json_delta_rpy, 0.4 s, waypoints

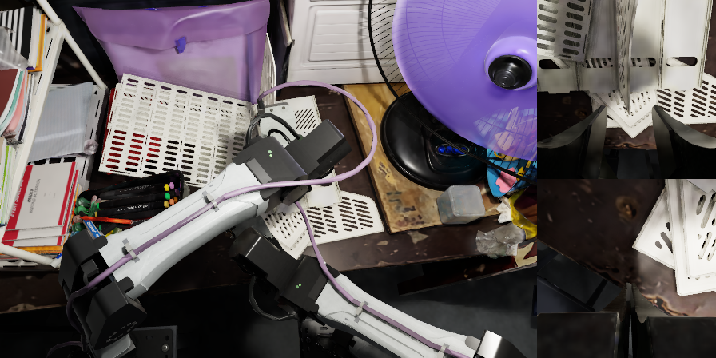R 146 -61 52, 42 31 -86, 59 -81 -1, 0. L 290 -97 168, 56 4 -83, 12 -99 4, 45. Camera 29 -64 821, 37 -2 -93, -5 -100 0

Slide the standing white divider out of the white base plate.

{"right": {"position": {"x": -0.2, "y": -0.1, "z": 0.2}, "rotation": {"roll": 0.0, "pitch": 0.0, "yaw": 0.1}}, "left": {"position": {"x": 0.1, "y": 6.5, "z": -3.1}, "rotation": {"roll": 2.7, "pitch": 0.0, "yaw": 1.1}, "grip": 0.51}}
